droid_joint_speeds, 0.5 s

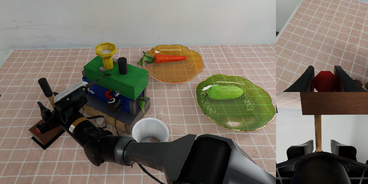R joints 60 147 -107 19 -39 -14, 392 281 118, 66 75 1, -75 66 1, 42. L joints 7 69 -72 12 49 -18, 341 370 309, 71 26 -66, 35 -94 0, 19. Camera 13 19 529, 70 1 -71, -1 -100 -3

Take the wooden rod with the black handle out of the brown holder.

[0.00, 0.01, -0.02, 0.01, 0.01, -0.01, 0.59, 0.00, 0.00, 0.00, 0.00, 0.00, 0.00, 1.00]
